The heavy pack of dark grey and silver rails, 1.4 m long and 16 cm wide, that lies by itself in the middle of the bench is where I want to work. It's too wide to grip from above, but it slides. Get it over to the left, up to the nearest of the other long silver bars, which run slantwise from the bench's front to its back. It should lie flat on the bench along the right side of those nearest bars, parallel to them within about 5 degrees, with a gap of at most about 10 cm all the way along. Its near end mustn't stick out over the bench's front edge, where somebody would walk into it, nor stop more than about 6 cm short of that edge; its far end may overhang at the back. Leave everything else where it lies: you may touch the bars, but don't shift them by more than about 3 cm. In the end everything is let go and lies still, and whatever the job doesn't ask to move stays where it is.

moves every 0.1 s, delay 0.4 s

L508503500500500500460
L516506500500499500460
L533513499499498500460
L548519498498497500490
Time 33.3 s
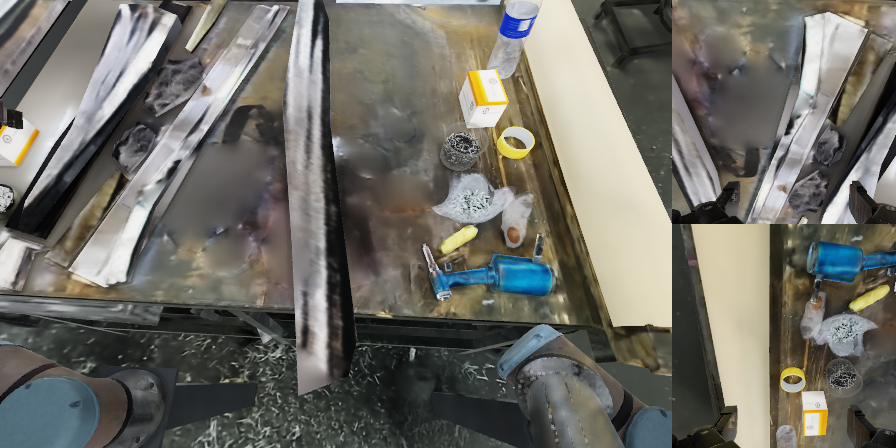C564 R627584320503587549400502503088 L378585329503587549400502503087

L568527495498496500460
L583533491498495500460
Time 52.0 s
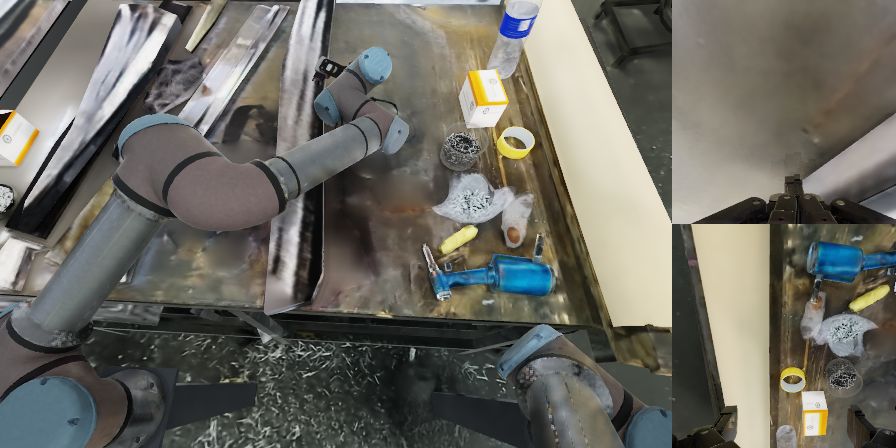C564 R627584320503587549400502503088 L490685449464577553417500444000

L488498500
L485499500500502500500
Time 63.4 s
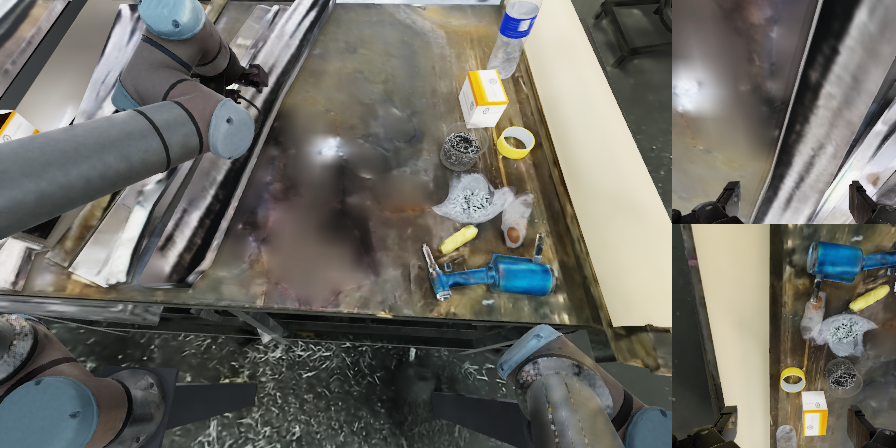C564 R627584320503587549400502503088 L441634401501586550400500501087

hold
hold
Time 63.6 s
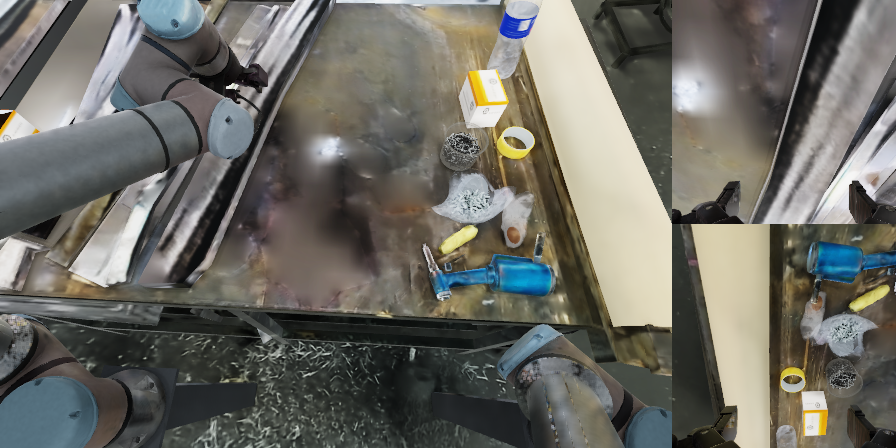C564 R627584320503587549400502503088 L440634401500586550400500501087

hold
hold
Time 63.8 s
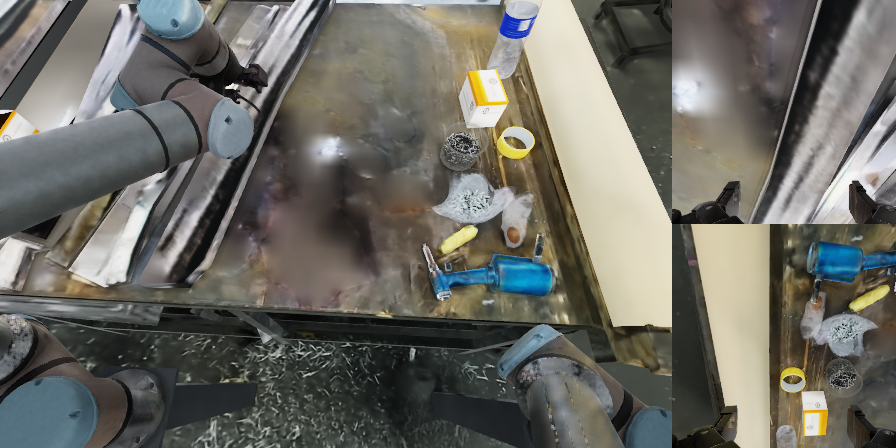C564 R627584320503587549400502503088 L440634401500586550400500501087

hold
hold
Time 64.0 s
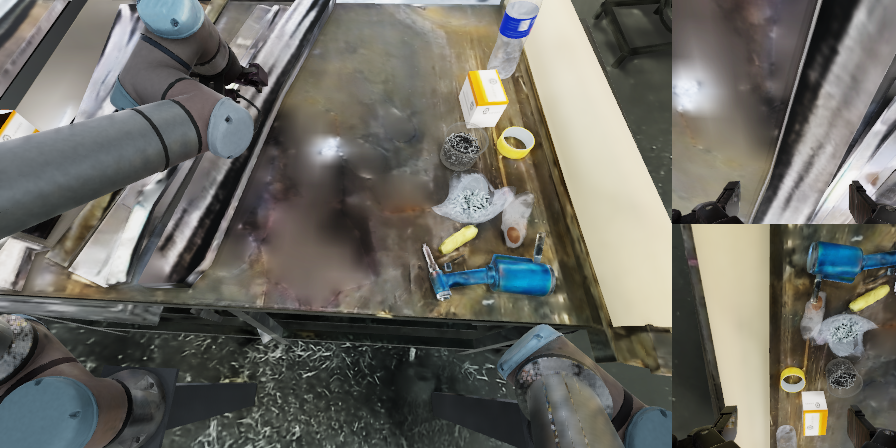C564 R627584320503587549400502503088 L440634401501586550400500501087

hold
hold
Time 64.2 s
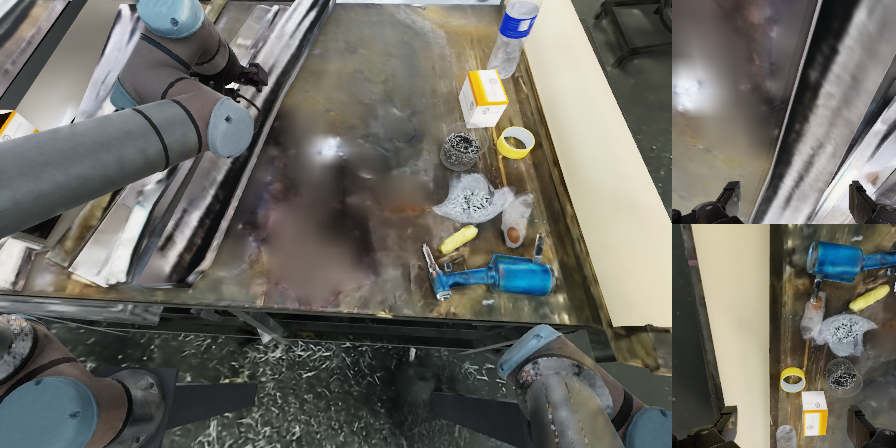C564 R627584320503587549400502503088 L440634401501586550400500501087

hold
hold
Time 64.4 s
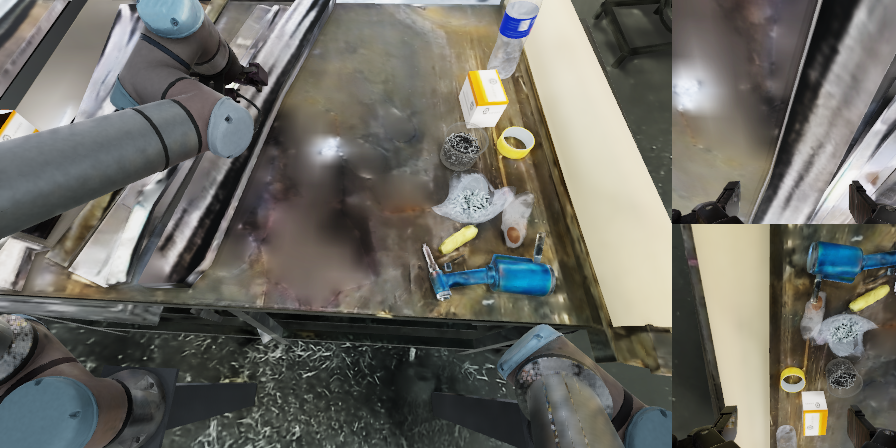C564 R627584320503587549400502503088 L440634401501586550400500501087

done
